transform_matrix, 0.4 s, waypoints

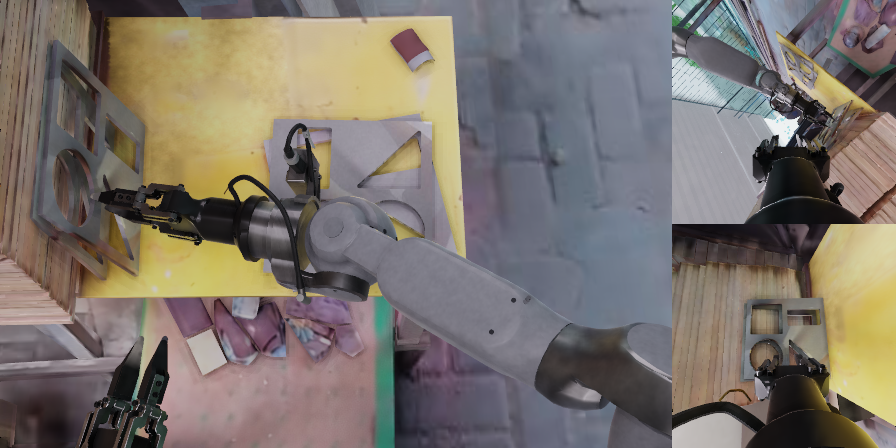R 531 213 103, 27 94 -21, -1 -22 -98, 34. L 328 135 234, 96 -28 0, 20 67 -71, 40. Camera 134 -30 1069, 35 -2 -94, -4 -100 0
right matrix: 0.962 -0.013 0.274 0.531 -0.270 -0.219 0.938 0.213 0.048 -0.976 -0.215 0.103; gripper: 0.034
left matrix: -0.199 0.196 0.960 0.328 -0.683 0.675 -0.279 0.135 -0.703 -0.712 0.000 0.234; gripper: 0.040

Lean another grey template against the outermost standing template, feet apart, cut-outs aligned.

right matrix: 0.948 0.305 0.087 0.535 0.035 -0.374 0.927 0.109 0.315 -0.876 -0.366 0.108; gripper: 0.035
left matrix: -0.197 0.195 0.961 0.328 -0.684 0.675 -0.277 0.135 -0.702 -0.712 0.000 0.234
